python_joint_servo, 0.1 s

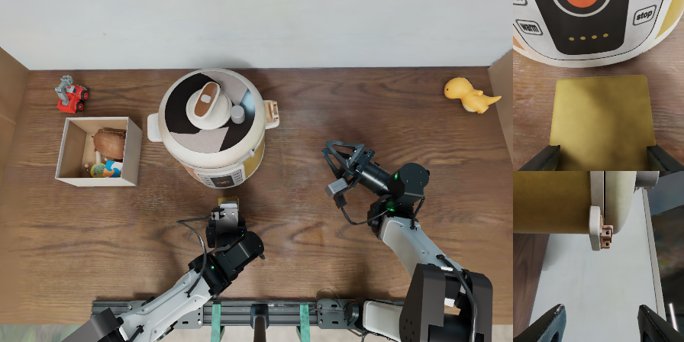R joints -9 95 36 54 -62 -93, 394 -166 214, 61 79 -4, 4 2 100, 46. L joints -54 83 27 -1 -40 -42, 258 87 60, 77 5 -64, 4 -100 -4, 46. Camera 156 0 858, 27 1 -96, 0 -100 -1
right.servo_j([-0.157, 1.655, 0.634, 0.944, -1.084, -1.617])
right.gripper.move(0.046)
left.servo_j([-0.948, 1.456, 0.468, -0.011, -0.699, -0.740])
left.gripper.move(0.046)

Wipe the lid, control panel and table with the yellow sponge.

left.servo_j([-0.990, 1.492, 0.432, 0.016, -0.611, -0.767])
left.gripper.move(0.036)
